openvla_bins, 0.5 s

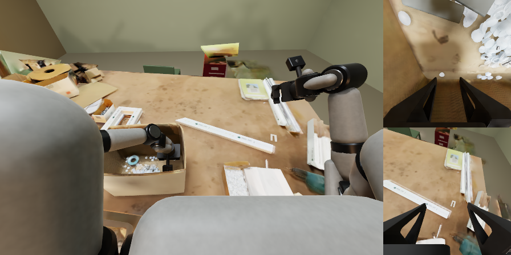R 366 -133 569, 12 -9 99, 98 -16 -14, 89. L -104 152 725, -2 52 85, -100 2 -3, 49. Base. Camera 659, 0 -70 -72

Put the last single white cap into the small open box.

128 128 128 128 128 128 253 128 128 133 130 128 127 143 128 128 128
